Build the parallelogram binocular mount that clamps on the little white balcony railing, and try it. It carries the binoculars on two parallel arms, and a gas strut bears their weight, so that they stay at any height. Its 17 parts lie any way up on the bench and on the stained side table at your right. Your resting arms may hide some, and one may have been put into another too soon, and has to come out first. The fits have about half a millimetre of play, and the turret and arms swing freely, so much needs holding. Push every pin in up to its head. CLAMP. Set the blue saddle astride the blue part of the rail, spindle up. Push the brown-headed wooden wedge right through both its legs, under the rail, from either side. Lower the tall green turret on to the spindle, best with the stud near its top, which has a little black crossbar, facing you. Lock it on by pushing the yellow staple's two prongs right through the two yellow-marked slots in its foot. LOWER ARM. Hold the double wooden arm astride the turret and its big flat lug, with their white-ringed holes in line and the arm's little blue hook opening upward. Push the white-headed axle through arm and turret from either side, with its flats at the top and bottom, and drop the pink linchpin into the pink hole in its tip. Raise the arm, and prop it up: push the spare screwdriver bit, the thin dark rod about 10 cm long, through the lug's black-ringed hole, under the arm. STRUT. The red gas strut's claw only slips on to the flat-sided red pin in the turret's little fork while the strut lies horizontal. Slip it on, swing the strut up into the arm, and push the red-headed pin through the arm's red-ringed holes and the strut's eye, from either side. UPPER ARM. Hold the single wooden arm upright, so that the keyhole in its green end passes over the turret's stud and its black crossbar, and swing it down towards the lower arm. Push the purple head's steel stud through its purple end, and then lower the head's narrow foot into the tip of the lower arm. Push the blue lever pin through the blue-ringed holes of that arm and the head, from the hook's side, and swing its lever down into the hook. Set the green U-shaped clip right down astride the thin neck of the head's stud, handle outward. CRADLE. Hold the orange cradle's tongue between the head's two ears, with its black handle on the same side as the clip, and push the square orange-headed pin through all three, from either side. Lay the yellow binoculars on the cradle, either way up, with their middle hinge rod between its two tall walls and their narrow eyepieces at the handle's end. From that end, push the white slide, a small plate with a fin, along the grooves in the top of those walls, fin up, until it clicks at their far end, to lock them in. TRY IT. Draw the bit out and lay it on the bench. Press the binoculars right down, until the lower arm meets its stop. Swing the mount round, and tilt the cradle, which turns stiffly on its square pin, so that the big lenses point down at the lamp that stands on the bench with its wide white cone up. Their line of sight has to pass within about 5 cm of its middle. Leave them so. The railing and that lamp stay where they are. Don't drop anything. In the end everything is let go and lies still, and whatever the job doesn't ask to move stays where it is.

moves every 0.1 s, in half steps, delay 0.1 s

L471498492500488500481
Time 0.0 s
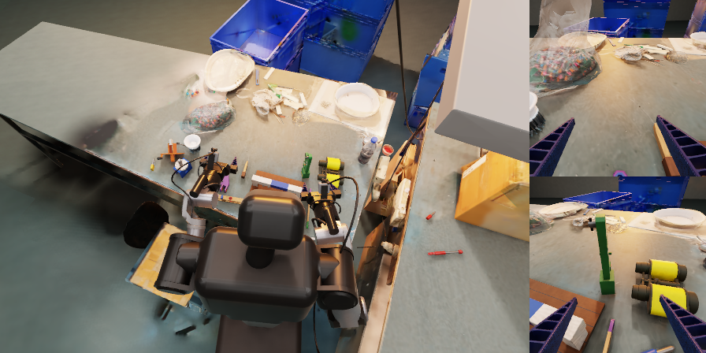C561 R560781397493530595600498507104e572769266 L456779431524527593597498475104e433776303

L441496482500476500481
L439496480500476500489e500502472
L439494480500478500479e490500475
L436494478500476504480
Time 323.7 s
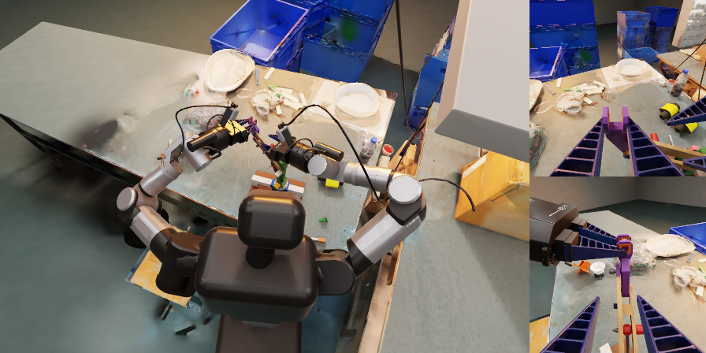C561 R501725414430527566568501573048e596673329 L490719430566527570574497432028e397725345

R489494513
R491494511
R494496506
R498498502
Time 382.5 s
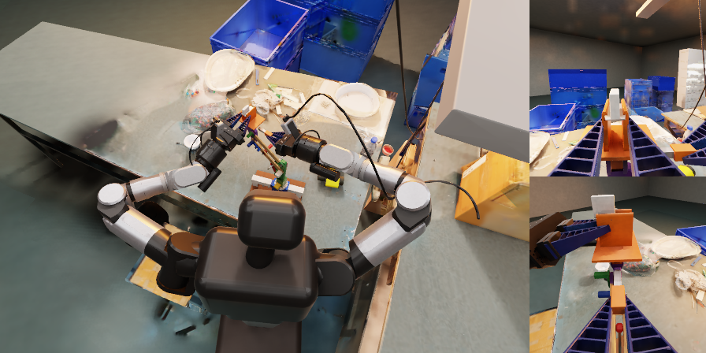C561 R504718414426530560563501578016e599672324 L486703426561475575577496437029e387709337

L500498500
L500496500
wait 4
R492502505
R487502509502500498490
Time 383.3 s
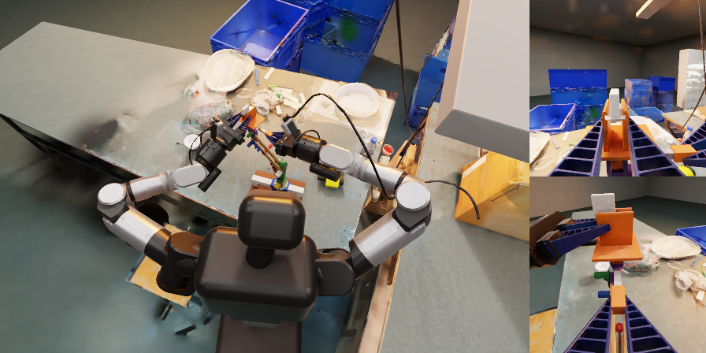C561 R504718414426530560563501578016e599672325 L486702427560475576577496437029e387709337

R487500511
R495498508
R495500508
R491500509
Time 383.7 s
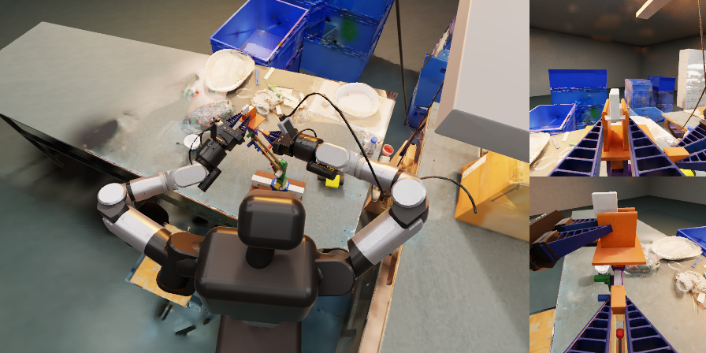C561 R502718415426530560563499578016e597672327 L486702427560475575577496437029e387709337

R489500509502502500490
R491500511
R494500506
hold
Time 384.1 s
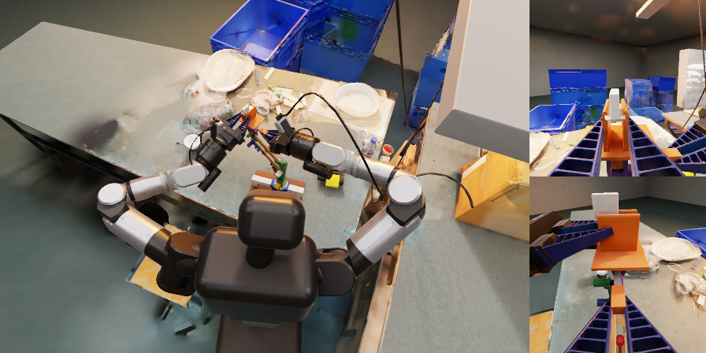C561 R499718417426530560563498578016e595671328 L486702427560475576577496437029e387709337

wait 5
R500500502 L498502498
R498498502502500502490
hold
hold
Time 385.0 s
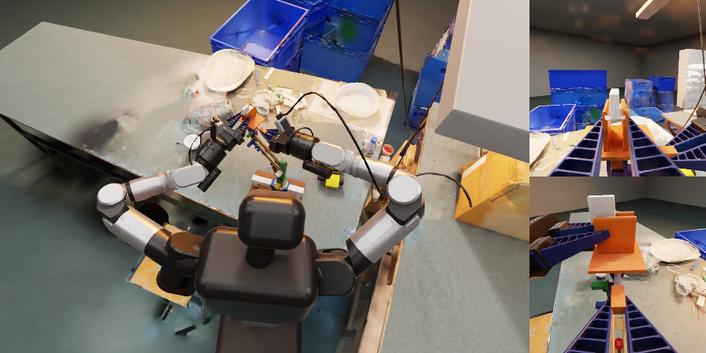C561 R499718417426529561564499577016e595672329 L485702426560474575577497437029e387709337

R496500502
R494500504
R492500507
R492500507
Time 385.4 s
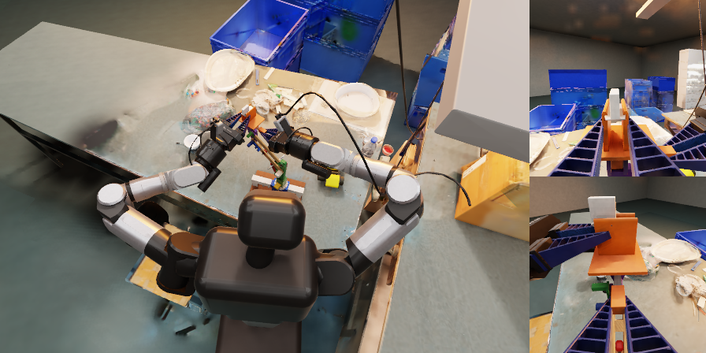C561 R499718418426529561563499577016e594672330 L485702426560474575577496437029e387709337

R494502504
hold
hold
hold
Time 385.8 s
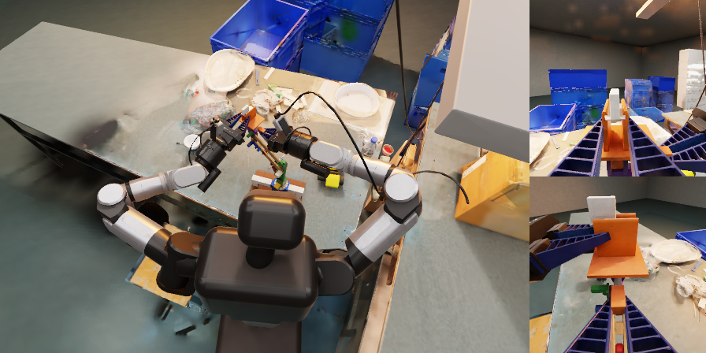C561 R498718419426529561563499577016e593672331 L485702426560474575577496437029e387709337

hold
R496500504
R490500507
R489500509498500498490
R491498509
R494498504
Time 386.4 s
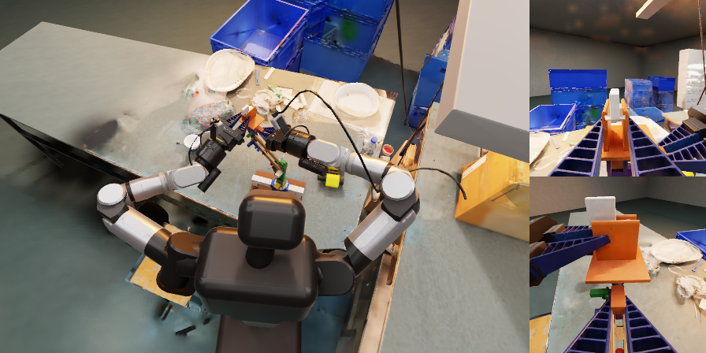C561 R496718420426530561563499577016e592672332 L485702426560474576577496437029e387709337

hold
hold
hold
R496498504
R493500509
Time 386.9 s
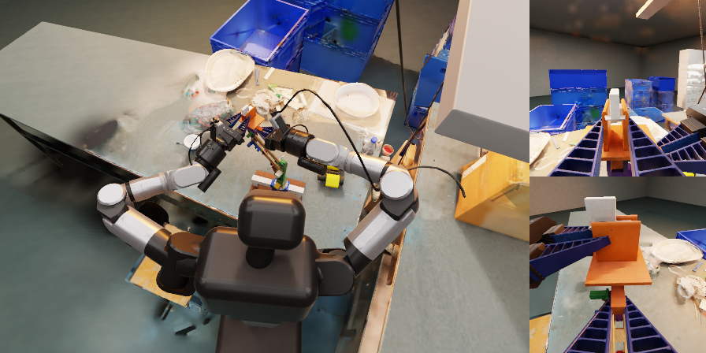C561 R495718420426530561563499577016e591671332 L485702426560474576577496437029e387709337

R493500509
R493500509502502498490
R491500509
R493500509
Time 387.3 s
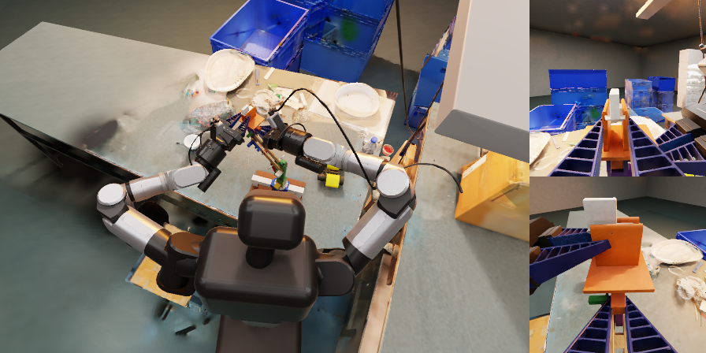C561 R493718422427530561564498577016e589671334 L485702426560474576577496437029e387709337

R496500504
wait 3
R498500502
R496500504496500498490
R494500506
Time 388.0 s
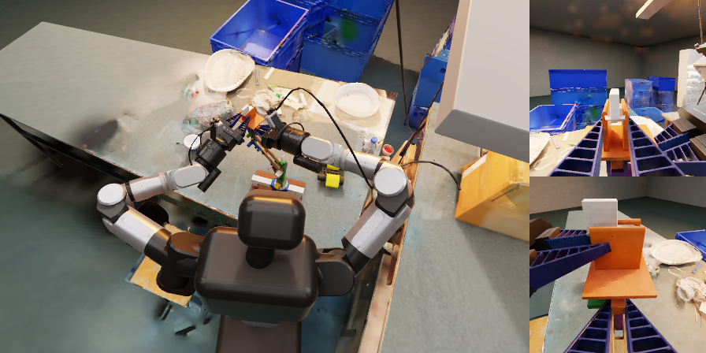C561 R492718423427531561564498577016e587670335 L485702426560474575577496437029e387709337

R494500506498500498490
hold
hold
hold
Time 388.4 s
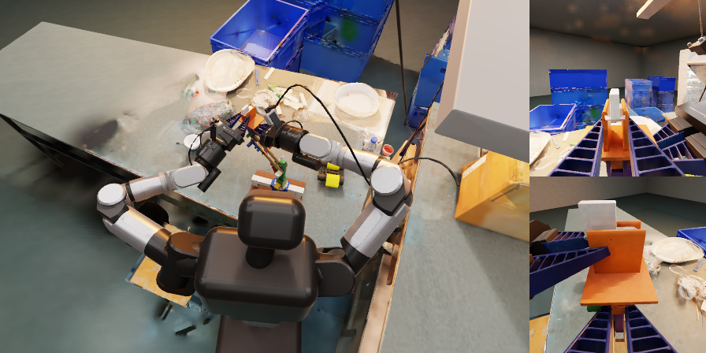C561 R491718424427532561564499577016e585669335 L485702426560474576578496437029e387709337

hold
L500500498500500500519
L500500498500500500519
L500500500500500500515
L498500502
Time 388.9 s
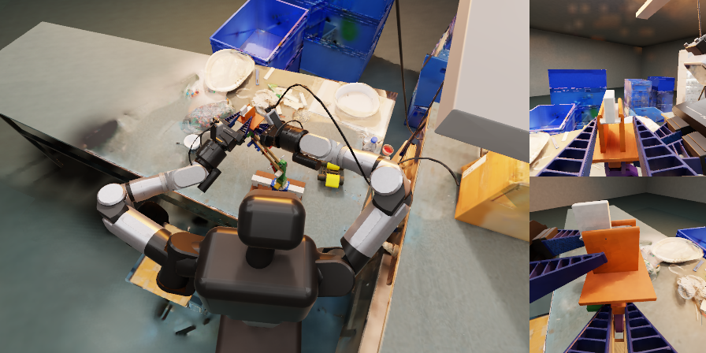C561 R492718424428532561564498577016e585669335 L486702426561474575577496437045e387709337

hold
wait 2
R500500498500498500519
R500500498500498500519
R502500500500500500515
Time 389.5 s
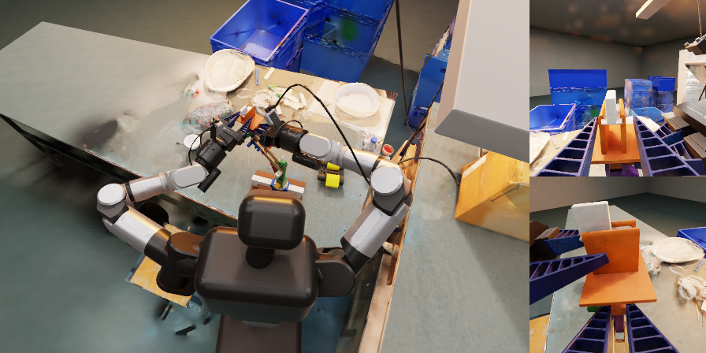C561 R491718424427532560563499577025e585669335 L485702426560474575577496437046e387709337

hold
hold
hold
hold
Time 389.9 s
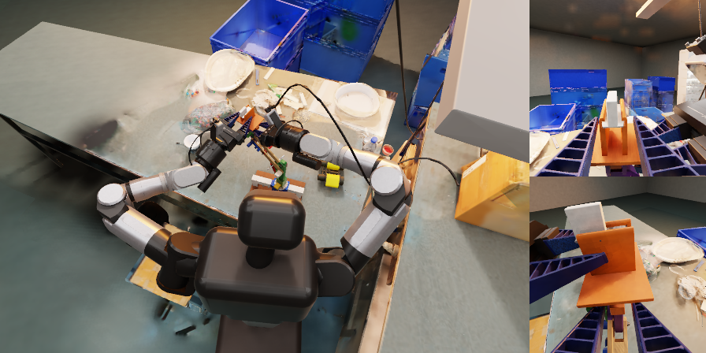C561 R492718424427532561564499577033e586669334 L485702426560475576577496437046e386707337

R521500483 L498492498491500509500
R542498465 L496486496479502517500
R544488461504500504505 L501476488479504519500
R536480462509498507505 L501478488479502519500
R515464479515498515513 L501478488477502520500
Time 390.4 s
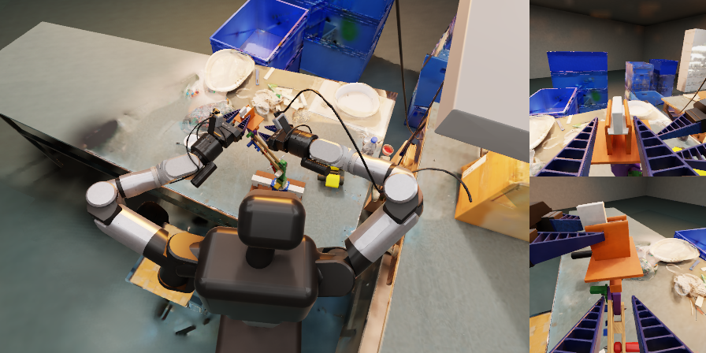C561 R499716418427530561564498577036e593671329 L484701426562493578578496438046e386695333

R498450496521500521511 L499476488479504517500
R492470499513500513506 L498480494489502509500
R490476503511498511513 L498482498491500509495
R486468507515498513513 L498490496485502513495
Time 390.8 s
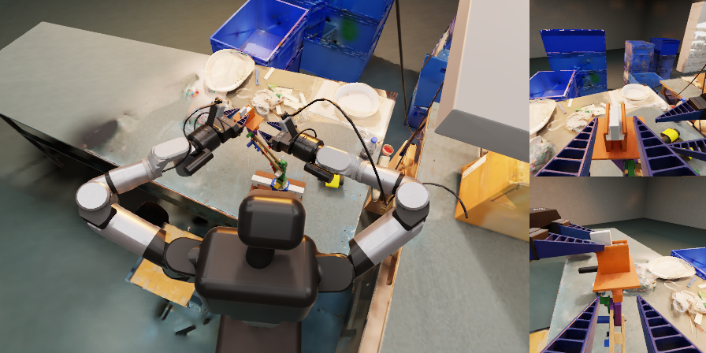C561 R499708416424514563563495577050e601679327 L483698424563511577578496437045e387683330

R489470509513500513507 L498478496489502511500
R492484505507500508500 L498484498494500504500
R488496507502500502510 L500494500
R485500511500500500510
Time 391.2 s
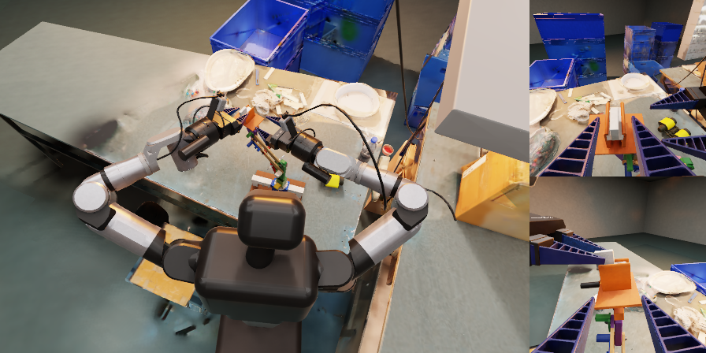C561 R497704418423505564563494577062e602685330 L483696424562520576578496437041e388678328

R485498513500500500506
R489498513 Le498512506
R489500511 Le496512506
R489500511
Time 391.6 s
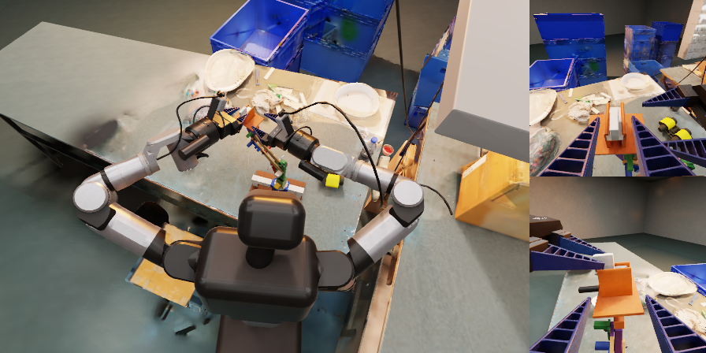C561 R495703420423505564563494577069e600685332 L483696424562520576578496437041e388679328

R489500511502500502500
R492500507
R496502502
hold
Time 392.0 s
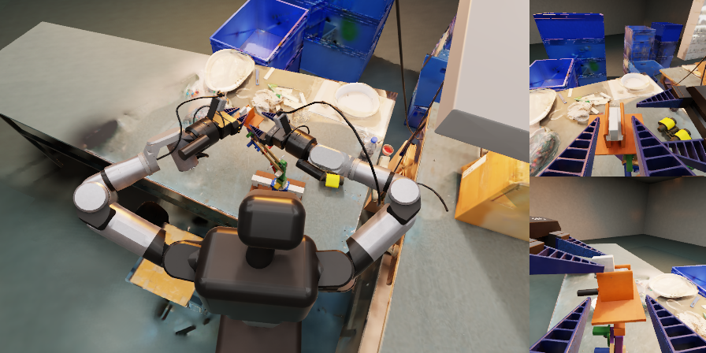C561 R493704421423504564563494577069e599686334 L483696424562520576578496437041e388679329

hold
hold
hold
hold
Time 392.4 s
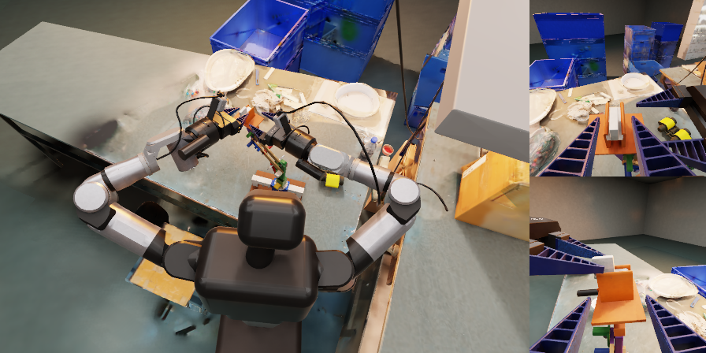C561 R493704421423503564563493577069e598686334 L483696424562520576578496437041e388679329

hold
R487500509504500496500 L500504504498500500483
R473502518509500489500 L500508506496498498483
R467502520507500491500 L498506506496498498491
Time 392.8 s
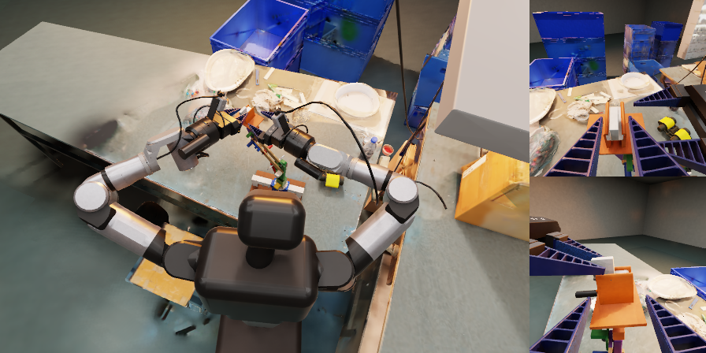C561 R491704422423504564563490577069e597686335 L483697424562521575578495437030e388679329

R473502522
R483502515
R487502513
R487500513
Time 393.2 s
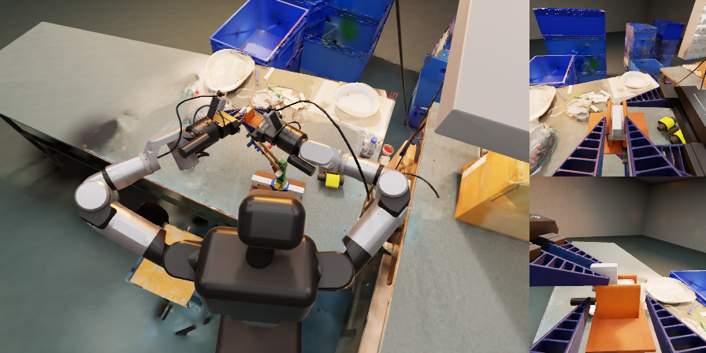C561 R486704426423504564563487577069e592685339 L483698425562522576578494438025e388679330

R487500511
R489500511
R492502507
R492502507
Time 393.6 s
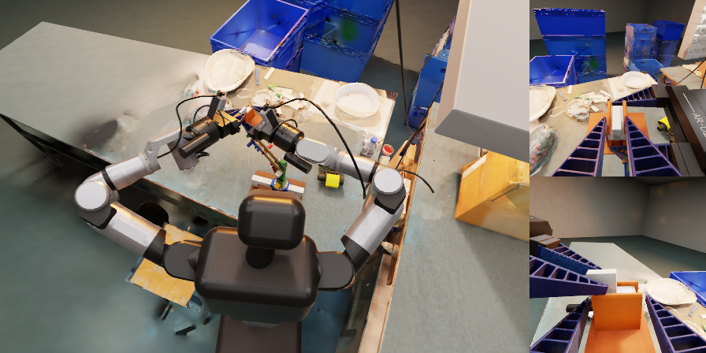C561 R483704428423504564563487576069e589685341 L483697425562522576578494438025e388679330

R488502507
R490502505
R496502502500500500460 L500500500500500500476
R500502500500500500460 L500500500500500500476
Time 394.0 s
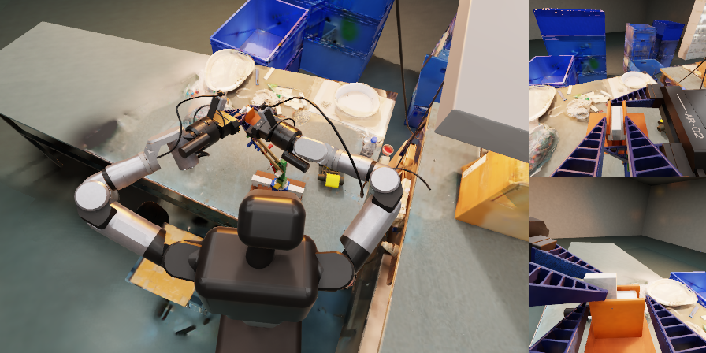C561 R482704430423504564563487576063e587686342 L483697425562522576578494438018e388679330

R500502500500500500460 L500500500500500500489
R500502500500500500460 L500500500500500500492
R500502500500500500460 L500500500500500500492
R500500500500500500460 L500500500500500500492
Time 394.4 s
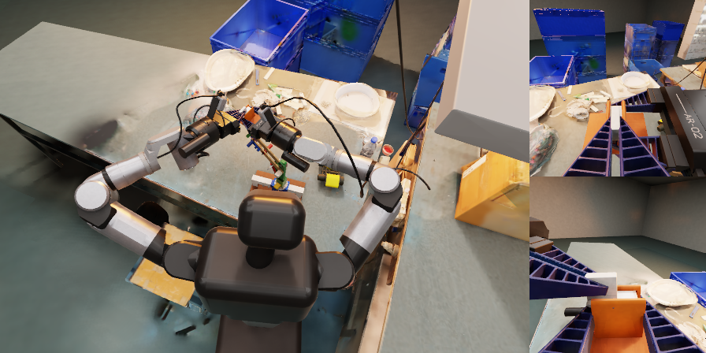C561 R482704430423504564563487576050e587686343 L483697425562522575578494438010e388679329

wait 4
L498500496
L493500492
L493502490
L493502488
L493502488
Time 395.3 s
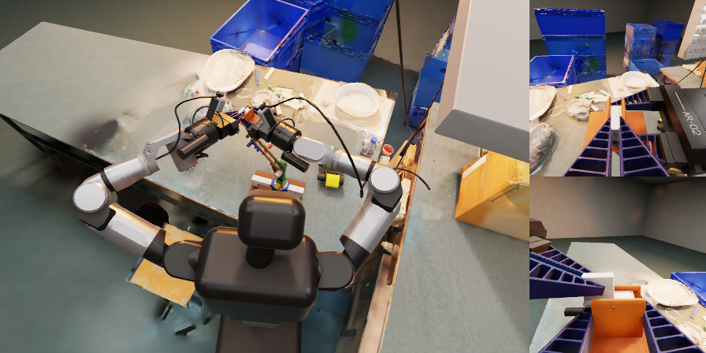C561 R481704429423504564563487577050e587686343 L482698424562522576578494438010e388680328

L493500490
L496500494
hold
hold
